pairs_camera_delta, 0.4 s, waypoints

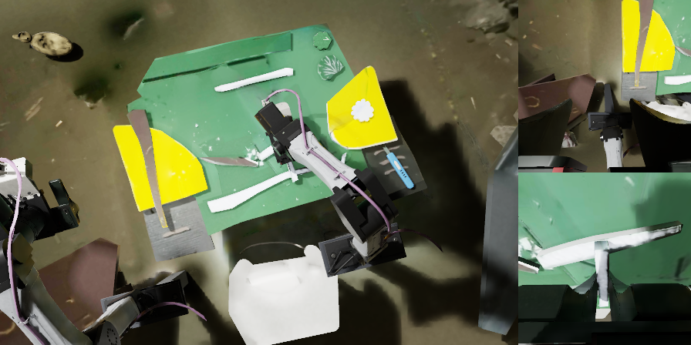R 80 -43 1205, -1 0 100, 95 -31 1, 13. L -429 82 892, -11 -38 92, 97 -25 1, 86. Camera 1210, -1 -9 -100

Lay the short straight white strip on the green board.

R: position x=-4 y=-11 z=-45 rotation rx=-0.1 ry=-0.4 rz=-6.0 grip=-5 | L: position x=+0 y=+0 z=+0 grip=+1
